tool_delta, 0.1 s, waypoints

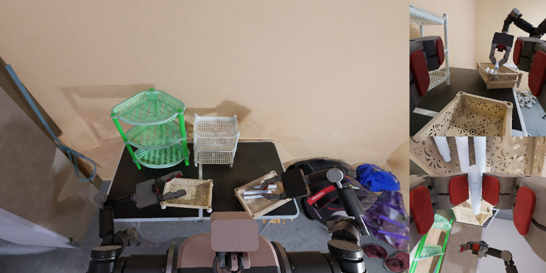R 355 1083 508, -68 72 9, 2 14 -99, 13. L -124 966 512, 95 -17 26, 27 0 -96, 106. Camera 1200, 0 75 67, 100 0 0

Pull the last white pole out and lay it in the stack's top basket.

R521506523500500500499 L500500500501500500500
